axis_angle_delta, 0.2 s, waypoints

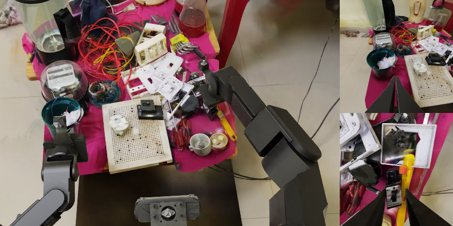R 632 -168 64, 24 11 -96, 41 -91 0, 36. L 454 237 202, 91 0 -41, 0 -100 0, 2. Camera -110 10 1094, 56 -3 -83, -6 -100 0

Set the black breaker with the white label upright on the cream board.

right position: -0.1 0.2 -0.1; gripper: 0.0
left position: 0.0 0.0 0.0; rotation: 0.81 0.47 0.36 0.1; gripper: 0.2
